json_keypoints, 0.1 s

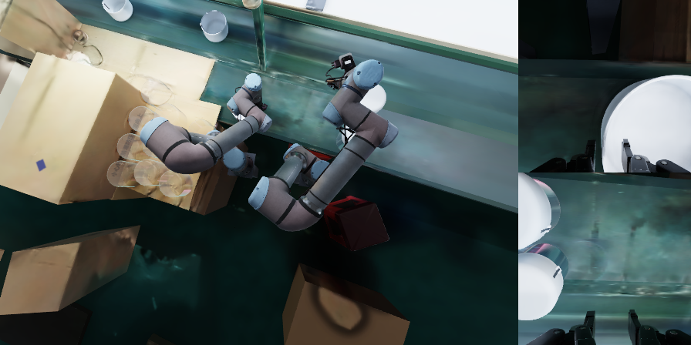R 357 -218 390, 39 0 -92, 12 99 5, 37. L 339 177 91, 1 5 -100, 17 98 5, 30. Camera -112 -1 1208, 6 9 -99, 15 -99 -8
{"right": {"points": [311.0, -217.2, 500.5, 354.1, -246.0, 388.5, 360.7, -189.0, 391.2]}, "left": {"points": [338.0, 170.7, 210.5, 342.9, 201.6, 92.0, 334.3, 152.7, 89.4]}}

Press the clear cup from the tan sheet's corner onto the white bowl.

{"right": {"points": [307.4, -105.5, 470.7, 335.5, -125.1, 354.0, 346.5, -86.9, 357.0]}, "left": {"points": [324.2, 203.2, 268.7, 332.2, 226.1, 149.5, 323.1, 187.5, 148.1]}}
